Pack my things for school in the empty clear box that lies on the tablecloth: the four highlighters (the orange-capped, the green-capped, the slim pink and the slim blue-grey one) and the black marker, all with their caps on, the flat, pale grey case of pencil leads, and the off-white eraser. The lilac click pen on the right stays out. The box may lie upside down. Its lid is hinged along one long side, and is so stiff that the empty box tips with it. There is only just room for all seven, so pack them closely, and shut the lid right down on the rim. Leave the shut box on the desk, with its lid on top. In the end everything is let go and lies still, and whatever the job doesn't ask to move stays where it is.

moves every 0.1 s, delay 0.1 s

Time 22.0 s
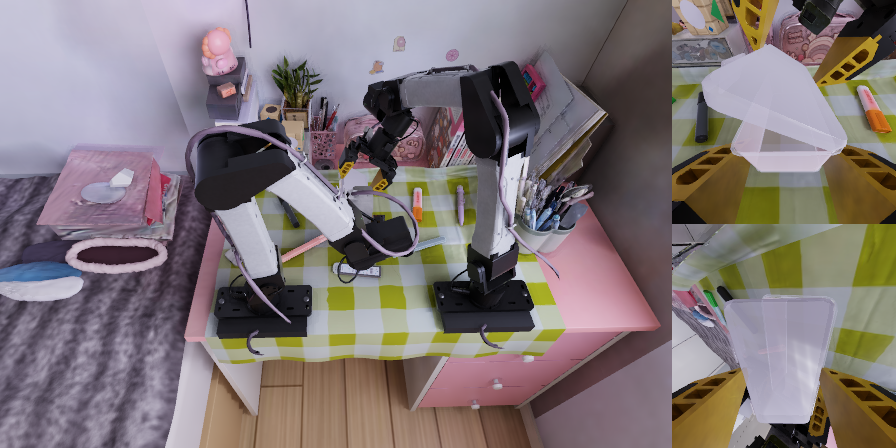C551 R511664413449582475586549486069 L510673394499547588600501501065

R501503500
R501503500
R501503500
R501502500
R501502500
R501502500
R501502500
R501502500
R501502500
R501502500
R501502500
R501502500
R499502499502499491523
R498501498505498484523
R498500499508497477519
R495495501511498477500 L501503499
R497497503513499476500 L501504498497501499490
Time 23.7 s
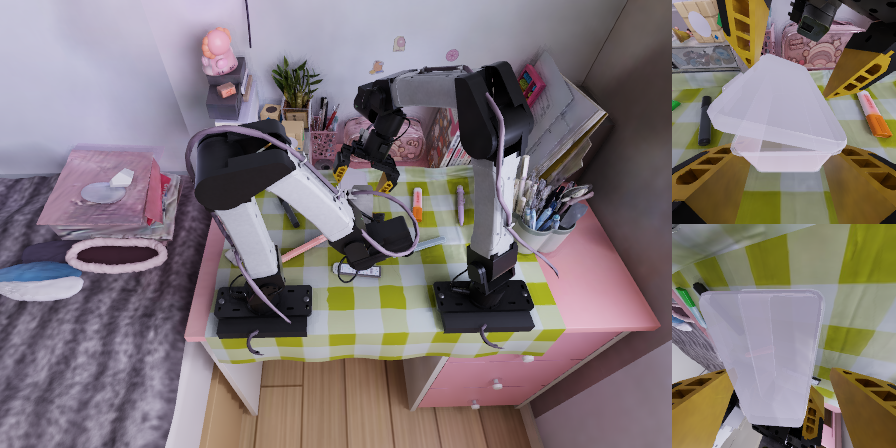C551 R512666410469592476595531495091 L509671395498544590600502502065

R498499506514500477500 L502505497496501499490
R500500507513500478500 L502505497496501499490
R501500508512500479500 L502505498497501499490
R500497508509502486500 L502504498497501499490
R499495509507503493500 L501503498
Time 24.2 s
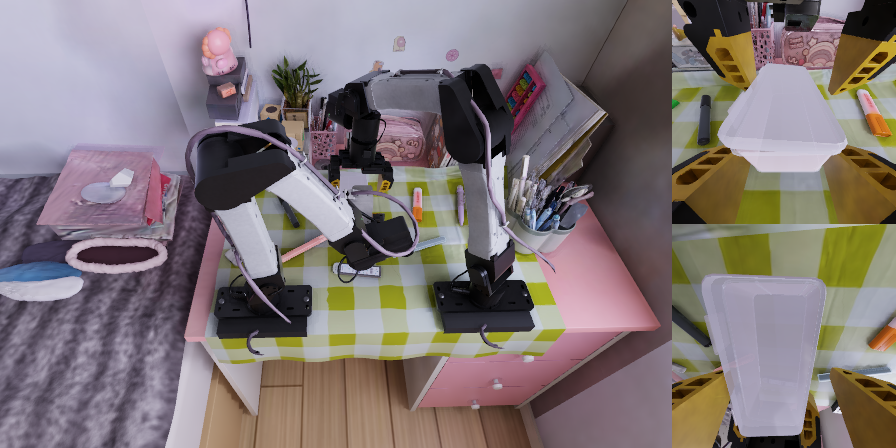C551 R512668409498599485600503505091 L510672394499546589600501501065

R498493509506504498500 L500502499
R497491508505504499500
R496491508505504499500
R496491508505504500500
R497493508505504500500
